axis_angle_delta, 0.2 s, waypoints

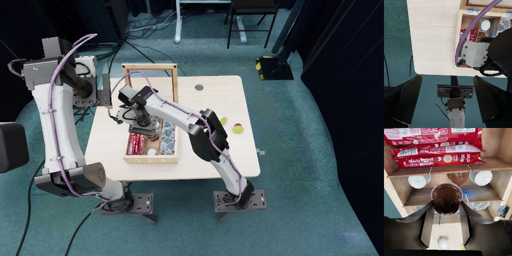R 276 131 111, 6 25 -97, 99 -11 3, 42. L 269 279 316, 47 2 -88, 3 -100 0, 87. Camera -143 -31 866, 50 -1 -87, -3 -100 0

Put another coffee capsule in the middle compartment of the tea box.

right position: -1.4 0.7 0.2; rotation: -0.03 0.52 0.86 4.7; gripper: 3.5
left position: 0.0 0.0 0.0
